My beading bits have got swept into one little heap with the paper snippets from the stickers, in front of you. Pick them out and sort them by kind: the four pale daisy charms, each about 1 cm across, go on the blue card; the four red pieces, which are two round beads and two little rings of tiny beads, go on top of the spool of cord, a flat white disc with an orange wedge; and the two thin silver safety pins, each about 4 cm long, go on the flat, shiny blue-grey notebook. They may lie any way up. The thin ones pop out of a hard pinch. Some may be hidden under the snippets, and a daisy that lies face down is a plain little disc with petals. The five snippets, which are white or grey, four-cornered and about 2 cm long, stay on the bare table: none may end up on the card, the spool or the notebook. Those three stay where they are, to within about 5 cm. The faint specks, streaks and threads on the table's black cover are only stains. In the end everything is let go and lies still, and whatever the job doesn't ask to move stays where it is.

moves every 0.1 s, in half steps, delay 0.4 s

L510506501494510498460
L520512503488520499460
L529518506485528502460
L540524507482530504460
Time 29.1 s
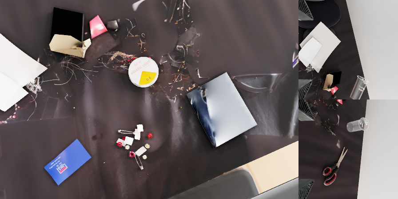C577 R568661328452559565581502558108e606647211 L416661280498559581600501502108e454649167

L544528506481532503460
L545528508481532503460
L544528508482530505469
L546528506481532507483
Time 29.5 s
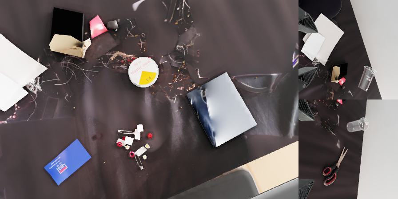C577 R568661328452559565581502558108e606647211 L421664281510566575599501487066e445646167

L544528506481532507493
L544528508483532510500
L544528506483532510500
L544528506483532510500
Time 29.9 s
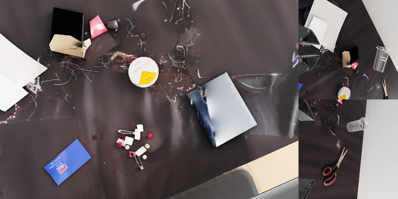C577 R568661328452559565581502558108e606647211 L430670282523575561594501465021e430640171

L542526507484532512500
L544526508486532513500
L544526508486532513500
L544526508486532515500
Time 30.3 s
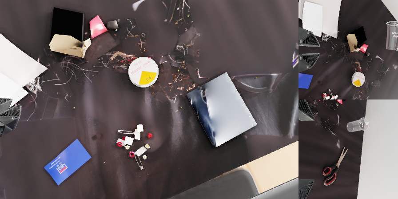C577 R568661328452559565581502558108e606647211 L440676283530585543581500442017e416633181

L541524509488532515500
L542526507489532516500
L542526507491532518500
L544526508491534518500
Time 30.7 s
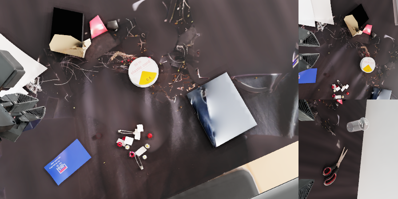C577 R568661328452559565581502558108e606647211 L449682284530592527566500425017e409627194

L543526510491534516500
L541526509491532516500
L542524507493532519500
L537522508495528517500
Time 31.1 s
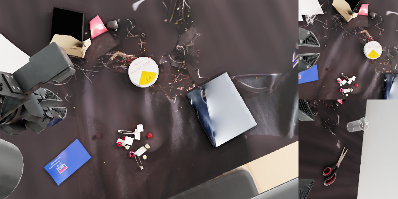C577 R568661328452559565581502558108e606647211 L458687285523596513547501412017e408623210

L526516505497520512500
L520514503497516510500
L517512505499516510500
L518510503500514508500
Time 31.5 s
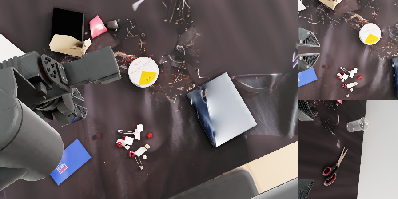C577 R568661328452559565581502558108e606647211 L465692287515599505529500404017e410621222

L514510504498510508500
L512508503498510506500
L508506502499506504500e511510507
L508506502499508504500e511510507
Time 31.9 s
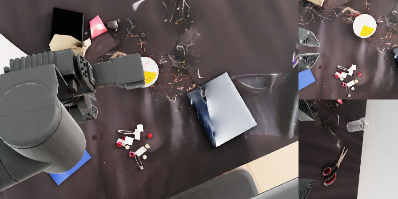C577 R568661328452559565581502558108e606647211 L469695287508600502518501402017e413620230

L513508499498510506500
L510506501500512508500
L508504502500510506500
L502504501
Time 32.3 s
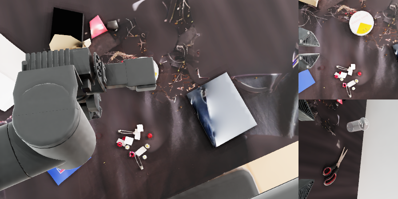C577 R568661328452559565581502558108e606647211 L471696288504600501511500401017e415620234

hold
hold
hold
L519506493
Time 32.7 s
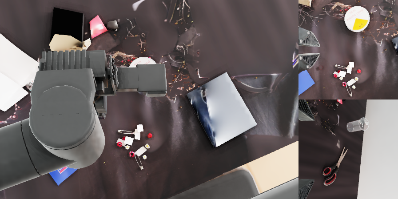C577 R568661328452559565581502558108e606647211 L473697288500600500505500400017e417620236

L538512483
L557520472
L565524468
L567524466
L562522469
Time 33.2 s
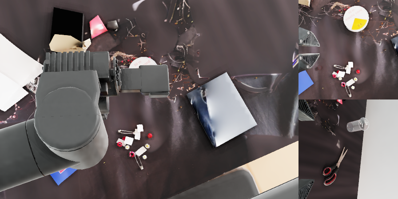C577 R568661328452559565581502558108e606647211 L476698287500600501505501400017e420622238

L552520475
L543516479e535528501
L534514482e530526498
L528516481
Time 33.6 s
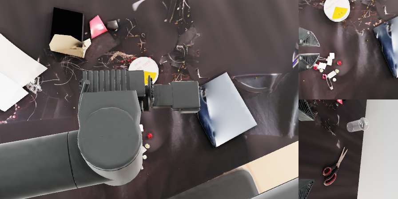C577 R568661328452559565581502558108e606647211 L489702281500600501505501400017e427627241

L515508490
L513506491
L514506494
L515506492
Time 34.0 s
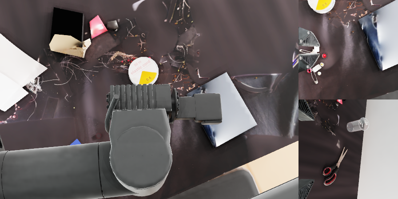C577 R568661328452559565581502558108e606647211 L496705278500600501504501400017e434631242

L512504493
L512504493
L512504493
L510506492
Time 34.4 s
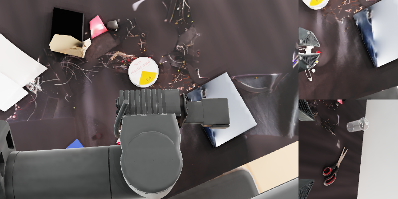C577 R568661328452559565581502558108e606647211 L499706277500600501504501400017e436632243

L508506494
L504504495
hold
hold
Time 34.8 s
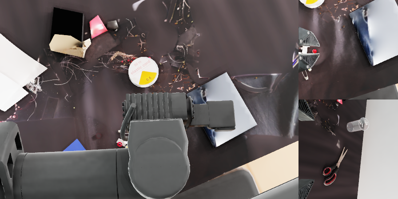C577 R568661328452559565581502558108e606647211 L501707276500600501504501400017e438633243

hold
L501508498
L503514497
L502518499
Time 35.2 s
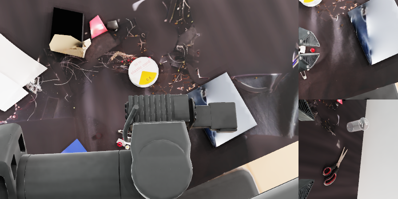C577 R568661328452559565581502558108e606647211 L501707276500600501504501400017e439634242

L502516499
L500512500
L500512500
L500508500e502514484
L498508499e503516482
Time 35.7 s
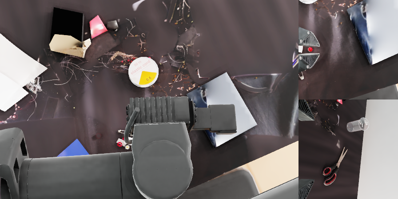C577 R568661328452559565581502558108e606647211 L501710275500600501504501400017e439636241

L499512498
L498510499
L500504500
L498504499
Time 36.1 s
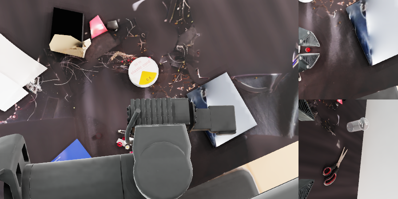C577 R568661328452559565581502558108e606647211 L502712275500600501504501400017e440637239

L498504499
L499504498
L499504498
L499504498
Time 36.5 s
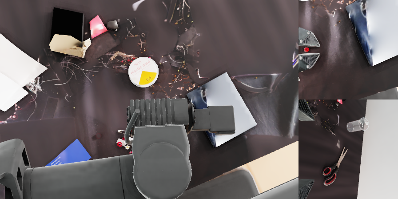C577 R568661328452559565581502558108e606647211 L502713275500600501504501400016e439638237

L499504498
L499504498
L499504498
L499504498
L499504498
L499504498
L499504498
L494500498
L488494497
L484494498
L487496501
L494498500
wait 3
L501500502500500500491
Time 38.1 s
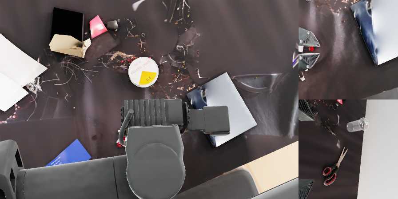C577 R568661328452559565581502558108e606647211 L499712275500600500505500400016e438638237

L499500502500500500491
L499500502500500500494
hold
hold
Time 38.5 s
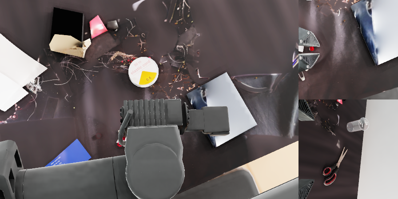C577 R568661328452559565581502558108e606647211 L499712275500600500505500400014e438638237

hold
L500490500
L500482500
L502468501
L502458501
L503470503
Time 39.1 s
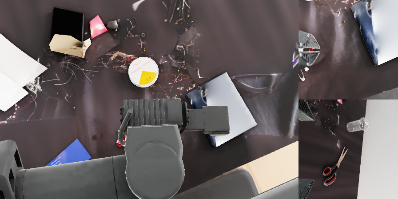C577 R568661328452559565581502558108e606647211 L499712275500600500505500400008e437637238

L501490502
hold
hold
hold
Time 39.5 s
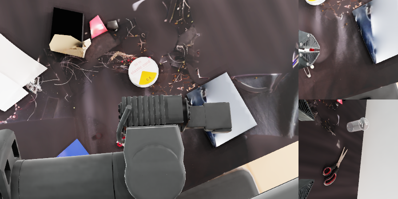C577 R568661328452559565581502558108e606647211 L499705275500600500505500400008e437634241

hold
L498494522
L496486546
L491484570
L490486576
L489490570
L491494570
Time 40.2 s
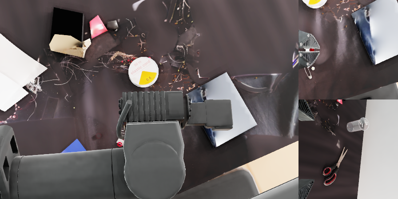C577 R568661328452559565581502558108e606647211 L499704279500600500504500400008e437633242

L492500568
L491500564
L493500540e505484518
L495502532e504484518
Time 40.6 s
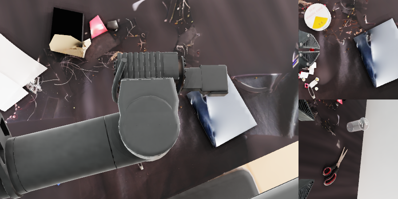C577 R568661328452559565581502558108e606647211 L497703293500600500504500400008e438631245

L495504534
L495504532
L497510518
L498514508
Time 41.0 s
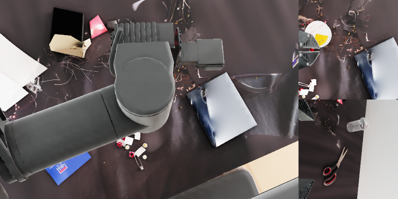C577 R568661328452559565581502558108e606647211 L496703302500600500504500400008e441629248

L501516498
L500512500
L502508501
L500510500
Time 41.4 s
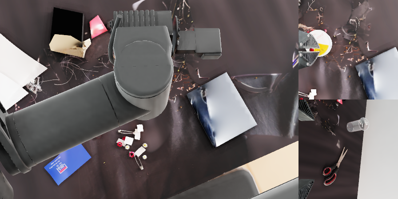C577 R568661328452559565581502558108e606647211 L495705306500600501504501400008e442629250

L502512501
L500512500
L502506501
hold
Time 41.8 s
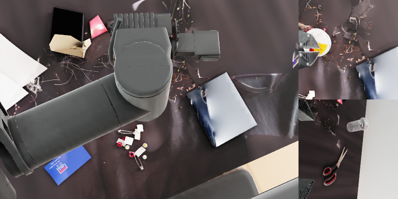C577 R568661328452559565581502558108e606647211 L495707306500600501504501400008e443630249

hold
hold
hold
L500500500500500500508
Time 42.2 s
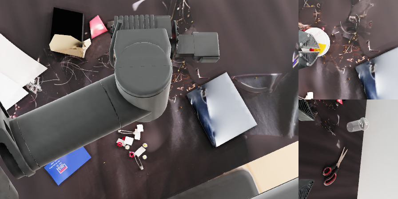C577 R568661328452559565581502558108e606647211 L495709306500600500504500400008e443630248

L500500500500500500508
L500500500500500500506
hold
hold
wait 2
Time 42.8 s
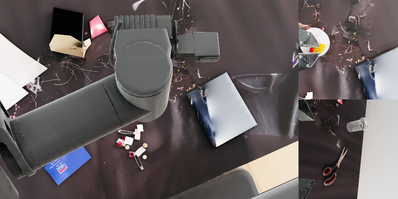C577 R568661328452559565581502558108e606647211 L495709306500600500505500400015e443630249

L500484500
L500466500
L499468487
L500480471
L505492443
L508494432
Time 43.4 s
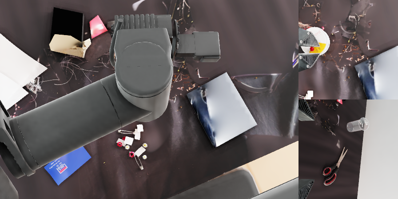C577 R568661328452559565581502558108e606647211 L496706305500600500505500400015e442630249

L508498440
L506502439
L506504433
L507506438
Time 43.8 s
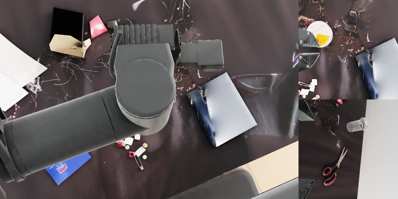C577 R568661328452559565581502558108e606647211 L496703298500600501505501400015e439629248

L506510448
L504510454
L504510455
L503508466
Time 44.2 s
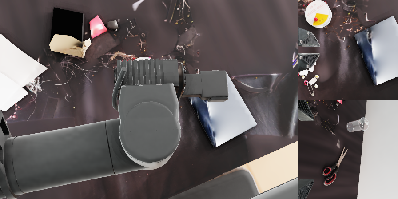C577 R568661328452559565581502558108e606647211 L497703286500600501505501400015e437630245

L501508473
L501504482
L500506484
L502506486
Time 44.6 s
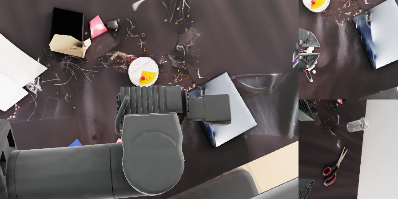C577 R568661328452559565581502558108e606647211 L498705277500600501505501400015e436632243

L500506484
L500506485
L500508485
L500508485
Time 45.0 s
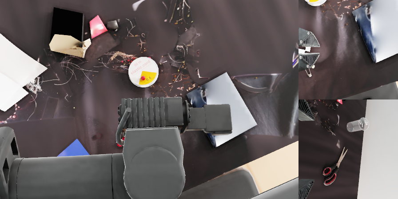C577 R568661328452559565581502558108e606647211 L499706274500600501504501400015e436634241

L497506489
L497502495
hold
hold
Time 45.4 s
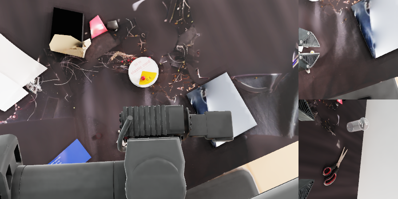C577 R568661328452559565581502558108e606647211 L499707271500600501504501400015e436635239

hold
L499510498
L501520496
L501524496
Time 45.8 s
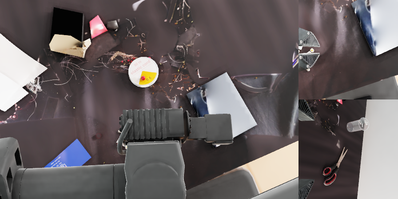C577 R568661328452559565581502558108e606647211 L499707271500600500504500400015e437636238

L499522498
L499512498
L499508498
L500506500
L500506500
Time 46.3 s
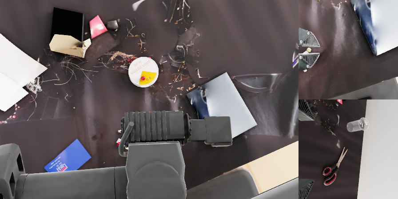C577 R568661328452559565581502558108e606647211 L499711271500600501504501400015e437638236

L498506499
L494502500e496508482
L488502499e493508481
L490504497
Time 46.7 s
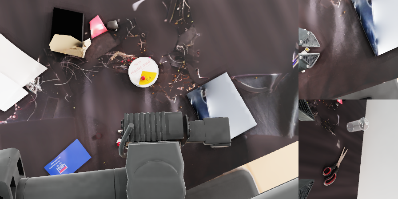C577 R568661328452559565581502558108e606647211 L499712270500600500504500400015e437639234

L490502497
L488502497
L490502497
L495502496
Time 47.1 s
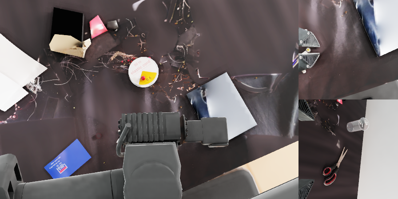C577 R568661328452559565581502558108e606647211 L498713271500600501504501400015e437640232

L497502497
L499502498
L499502498
L499502498
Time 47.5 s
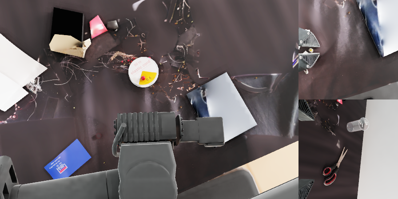C577 R568661328452559565581502558108e606647211 L497713271500600501504501400015e436640232

L499502498
L499502498
L499502498
L499502498
L499502498
L499502498
L499502498
L499502498
L499502498500500500492
L499502498500500500492
L499502496498500499495
L499502496
L499502496
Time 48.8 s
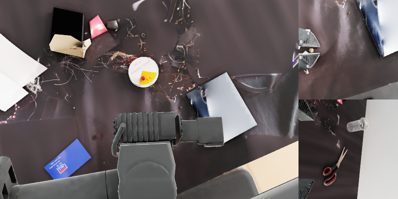C577 R568661328452559565581502558108e606647211 L497713271500600501504501400013e435640231

L499502496
L499494496
L499484496
L501464502
